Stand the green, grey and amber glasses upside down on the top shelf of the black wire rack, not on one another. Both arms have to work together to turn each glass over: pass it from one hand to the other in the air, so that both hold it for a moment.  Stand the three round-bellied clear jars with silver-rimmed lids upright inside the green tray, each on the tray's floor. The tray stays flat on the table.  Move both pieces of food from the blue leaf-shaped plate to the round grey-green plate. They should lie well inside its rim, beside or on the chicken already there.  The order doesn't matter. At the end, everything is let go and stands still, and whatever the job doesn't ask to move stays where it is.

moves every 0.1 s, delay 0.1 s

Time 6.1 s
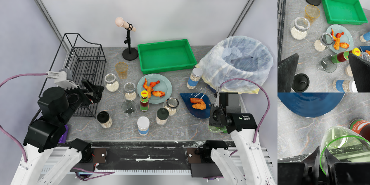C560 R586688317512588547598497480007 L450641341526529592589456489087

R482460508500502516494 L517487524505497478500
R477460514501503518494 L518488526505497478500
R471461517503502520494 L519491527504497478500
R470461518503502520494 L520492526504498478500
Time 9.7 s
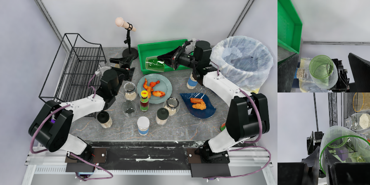C560 R522646385421516559514599492007 L489655386528506596503400506087

R487475503508497508494 L500480503505499497500
R488474502508497507494 L500480503505499497500
R490473500508497506494 L500480503505499497500
R492472498508498506494 L500480502505499497500
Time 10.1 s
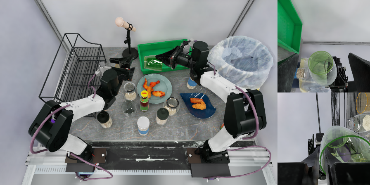C560 R521647387420513558510599492007 L489654386528506596503400505087

R493471497508498505494 L500482502505499497500
R493472497508498505494 L499487501504499498500
R493474497507498504494 L499491500503500498500
R493474497507498504494 L500492500
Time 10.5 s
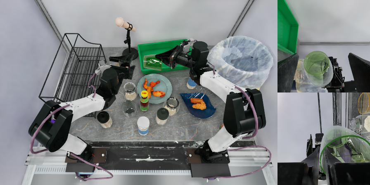C560 R520646387420511559509599493007 L489652387527503596501400503087

R493475497507498504494 L500493500
R493475497507498504494 L500494499
R493475497507498504494 L500494500
R494475497507498504494 L500494500
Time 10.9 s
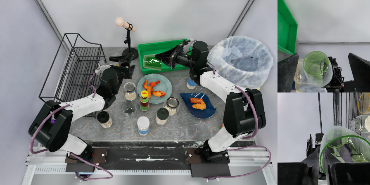C560 R520646387420511559509599493007 L489651387527502596501400502087

R494475497507498503494 L500495500
R495477497506498503494 L501495499
R496478497506498503494 L500495499
R496478498506498503494 L500495499
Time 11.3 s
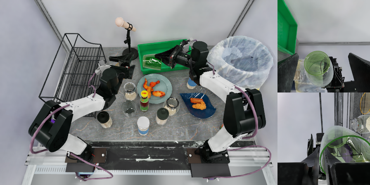C560 R520645387419510558508600494007 L489651387527502596500400502087

R496478498506498503494 L500495500
R496479498506498502494 L500495499
R496479498505498502494 L500495499
R496479498505498502494 L500495500
R496479498505498502494 L500495500
R496479498505498502494 L500495499
R496479498505498502494 L501495499
R496481498505499502494 L501495499
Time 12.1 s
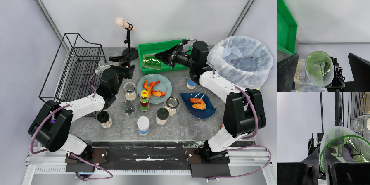C560 R519644387419509558508600496007 L489651387527502596500400502087

R497487497503499502494 L500495499
R499493497 L500495500
R500494498 L500495500
R501494499 L500495500
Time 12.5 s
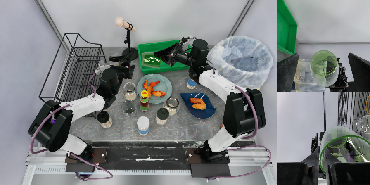C560 R518641387418507557507600497007 L489651387527502596500400502087

R501494499 L500495500
R498494497 L502495498
R496494496502499501494 L504495497
R493494494503498501494 L506495496501502499500
R492494494503498501494 L507495495
R492494494503498501494 L507495495
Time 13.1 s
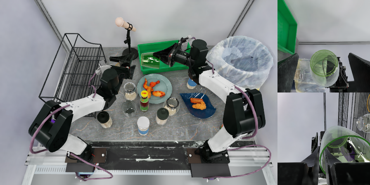C560 R517641386417507556507600497007 L490651386528502596500400502087

R493495495 L506495496501502499500
R494495495502499501494 L506495496
R494495495502499501494 L506495496501502499500
R493496495502498501494 L507495495
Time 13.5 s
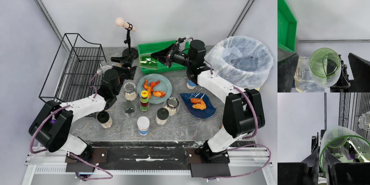C560 R514641384416506554506600498007 L492651385530502596501400502087

R493496494 L507495495501503499500
R493496494502498501494 L507495495501503499500
R493496494 L507495495
R493496494501498500494 L508495494501503499500
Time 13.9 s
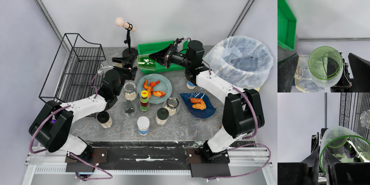C560 R512641383415506552506600499007 L494651384531502595501400502087

R494496495 L508495494501503499500
R494497495 L507495494501503499500
R493497495501499500494 L507495494501503499500
R493497494501498500494 L507495494501503499500
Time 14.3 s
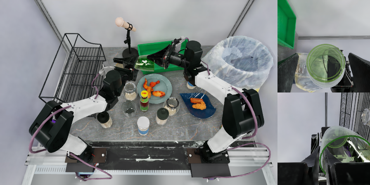C560 R509640381413506550506600499007 L495651383533502594501400502087

R493497495 L507495494501503499500
R494497495501499500494 L507495493501503499500
R494497495501499500494 L507495494501503499500
R496497497 L506496494
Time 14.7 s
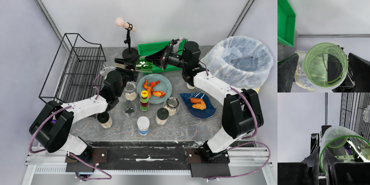C560 R507640379412506548506600499007 L497651382534502594501400502087

R498497499 L504495496
R500497500 L502495497
R501497501 L502496497
R501497501 L502495497501501499460
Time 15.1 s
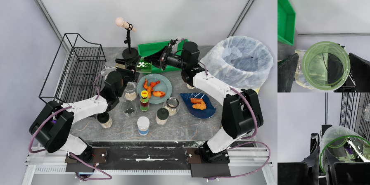C560 R506640379412506547506600499007 L498651382535502594501400502087

R501497501 L502495497501501499460
R501496501 L501497497501501500460
R501496501 L502499497500502500460
R501496501 L502499497500502500460
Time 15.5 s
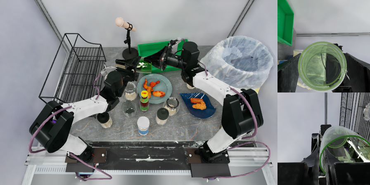C560 R506641379412507547507600499007 L498650382535501594500400501074

R501496501 L502499497500502500460
R501496501 L501499497
R501496500 L501499497
R501496500 L501499497
R501496500 L501499497
R501496500 L501499497
R501496500 L502499497
R501496500 L502499497
R501496500 L501499497
R501496500 L501499497
R501496500 L501499497
R501496500 L501499497
R501496500 L501499497
R501496500 L501499497
R501496500 L501499497
R501497500 L502500497
R501497500 L502500498
L502502498
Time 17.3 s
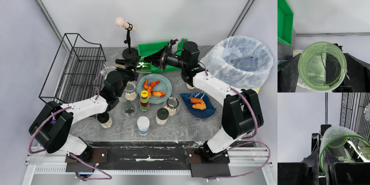C560 R506640378412506546506600499007 L498649381535500594500400501074

L502502499
L502502499
L502502499
L502502499
L502502499
L502502499
L502502499
L502502499
R500500501500500501540 L502502499
R500500500500500501540 L502502499
R500501501500500500535 L501502499
R499510501497500499500 L497498501
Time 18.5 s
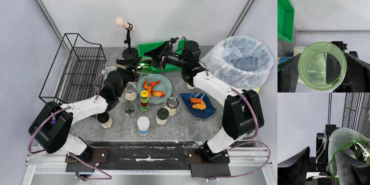C560 R506637378412503547505600503045 L499650381538502592500400502074

R499512501496500498500 L497499502501497500490
R499512501496500498500 L497499502501497501490
R500513502496500498500 L497498502501497501490
R506513507496502498500 L490498507502495500490
R513514511496504498500 L483497511502493500490
R522514517496506498500 L473497518502490500490
R532514524496509498500 L465497523502488500490
R523517516498505493500 L459496525499486506490
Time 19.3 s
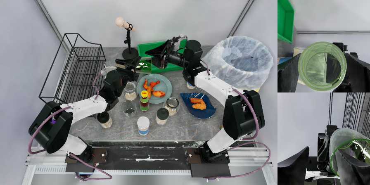C560 R509636380413502549504600504047 L497650382537502593499400502074

R507520503501498487500 L458495524496485511490
R488525488503492481500 L460491521493485516490
R476532477503488477500 L461477520493485518490
R470541470501486474500 L459468520494484519490
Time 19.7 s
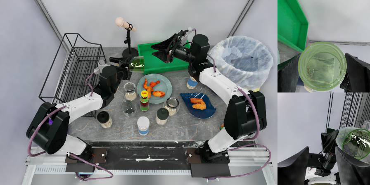C560 R514632384415503553512598514047 L488655387528514595510401512074

R469547468500486472500 L455471520493482521490
R472550468500486471500 L452478519491481523490
R475551468500487470500 L451484518489480524490
R477552468501488469488 L450485517488480525490
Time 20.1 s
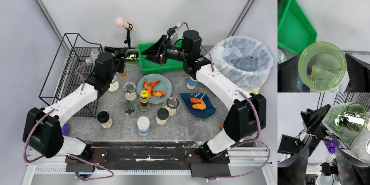C560 R503632376411514543528592528047 L480646392517525595525405521074

R478554468501489469488 L450485517488480526490
R479557468501489468491 L449490517487480527490
R481560468501489467500 L448497516486480527490
R484563469501489467500 L446501515485480528490
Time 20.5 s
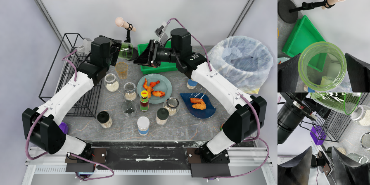C560 R495633367412528538543580542036 L471639397500536593539414533074

R485568470500489466500 L444500514486480528490
R487575472499489465500 L442500513486480528490
R494572480495492470500 L453500509490483523490
R496571479496492470500 L452500508490483523490
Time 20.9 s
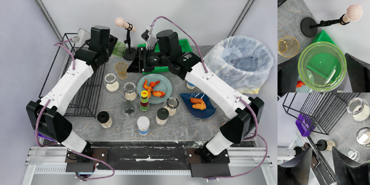C560 R487636359415541534553564556036 L461639401482546587550428548074

R498570477498492470500 L450501508490483524490
R494570473501490468500 L444498512489481526490
R492573468502487466500 L438499513489480528490
R494576470503488465500 L436501511488480530490
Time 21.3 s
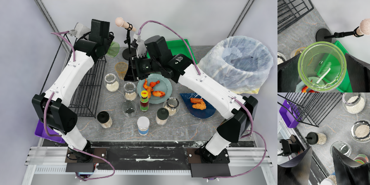C560 R484643353422553532559549564036 L452640404467551580556442559074

R502569480499492470500 L449501505491484525490
R504571481500492470500 L450501503490484525490
R504570480501491469500 L448499504490483526490
R500573475504489467500 L443497508490482528490
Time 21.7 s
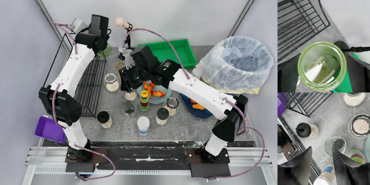C560 R480652347430564532562532572036 L442643408452551571559459569074

R496577469504488465500 L438500508488480530490
R503569476501491470500 L449500501490483525490
R506566481502492470500 L452498499490484525490
R509562485502493471500 L456496497491485525490
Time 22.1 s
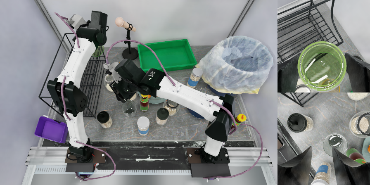C560 R474661340439573531558514580036 L432646413438548561558476578074

R508559485503493472500 L457492499493485524490
R510561484500494474500 L462498498494486521490
R514561486498495477500 L468502494495487518490
R517557491497497480500 L473502493497489516490
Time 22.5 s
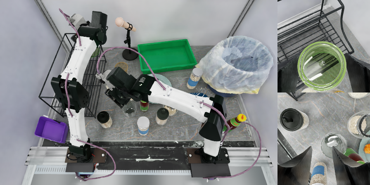C560 R471667338446577534555501583036 L426648414429544555556487582074

R518556492496498481500 L476502493498490515490
R517559490495498481500 L478502494498491514490
R516559489495497482500 L479495495501491512490
R515560489494497482500 L478490496503490512490
